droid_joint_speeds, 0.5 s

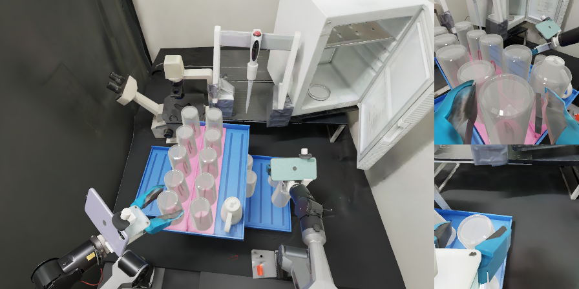R joints -7 50 -28 26 20 108, 330 -287 130, 81 -6 -59, -6 -100 1, 94. L joints -30 21 -58 -11 62 145, 137 114 323, 61 -71 -34, -76 -65 -1, 57. Camera -124 -20 993, 56 -1 -83, -4 -100 -1

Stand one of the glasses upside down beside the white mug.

[0.00, 0.05, 0.01, 0.02, -0.03, -0.03, 0.84, 0.02, -0.07, 0.13, -0.02, -0.04, 0.01, 0.37]
